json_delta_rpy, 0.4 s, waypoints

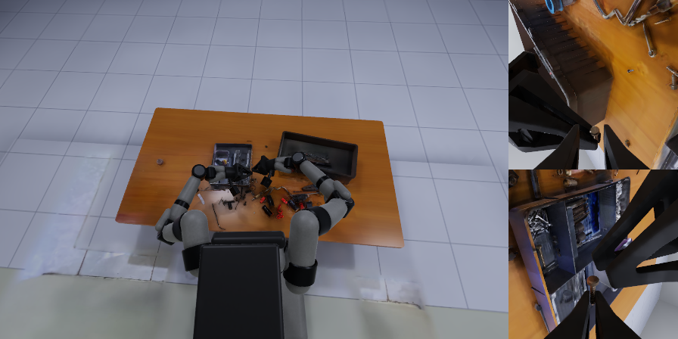R 470 -5 122, 13 79 -60, 10 59 80, 4. L 444 18 128, 20 -86 -48, 8 50 -86, 17. Camera -160 -28 1261, 48 2 -87, -1 -100 -2

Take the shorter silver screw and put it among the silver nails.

{"right": {"position": {"x": 0.0, "y": 0.1, "z": 0.0}, "rotation": {"roll": 0.0, "pitch": 0.0, "yaw": -0.1}, "grip": 0.00}, "left": {"position": {"x": 4.1, "y": -9.5, "z": -8.1}, "rotation": {"roll": 0.6, "pitch": 0.1, "yaw": 0.1}, "grip": 0.22}}
